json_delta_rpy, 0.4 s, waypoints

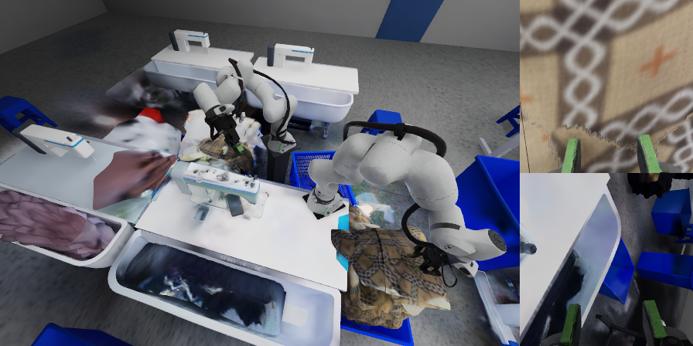R 397 38 431, -21 82 -53, -12 52 84, 50. L -172 752 123, 11 -6 -99, 49 87 0, 45. Camera 562 629 1078, -25 -54 -80, -91 42 0

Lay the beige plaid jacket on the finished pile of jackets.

{"right": {"position": {"x": 0.0, "y": -0.1, "z": 0.1}, "rotation": {"roll": 0.1, "pitch": 0.0, "yaw": 0.1}, "grip": 0.56}, "left": {"position": {"x": 0.1, "y": 0.5, "z": 10.0}, "rotation": {"roll": -0.2, "pitch": 0.1, "yaw": -0.3}, "grip": 0.60}}
